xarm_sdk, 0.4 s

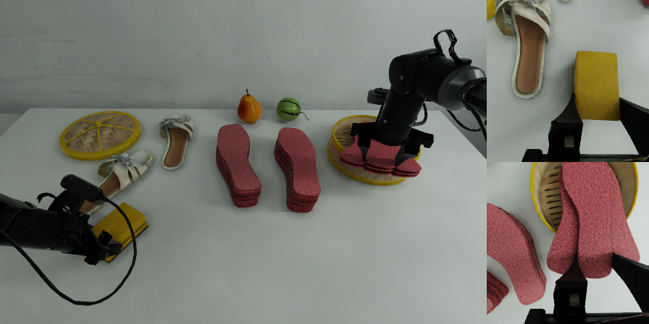R 473 -283 108, 19 -14 -97, -36 -93 7, 58. L 321 284 26, 41 -26 -87, -51 -86 1, 61. Camera 9 24 512, 74 -2 -67, -1 -100 1
right.set_servo_cartesian([473.0, -282.8, 108.3, 176.0, -13.1, -20.3])
right.set_gripper_position(497)
left.set_servo_cartesian([321.3, 283.6, 26.4, 179.1, -29.0, -30.3])
left.set_gripper_position(523)

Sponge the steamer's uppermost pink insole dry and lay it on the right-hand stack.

right.set_servo_cartesian([471.1, -282.2, 120.0, 176.7, -17.6, -20.2])
right.set_gripper_position(464)
left.set_servo_cartesian([321.5, 281.3, 40.0, 179.2, -29.0, -30.8])
left.set_gripper_position(485)
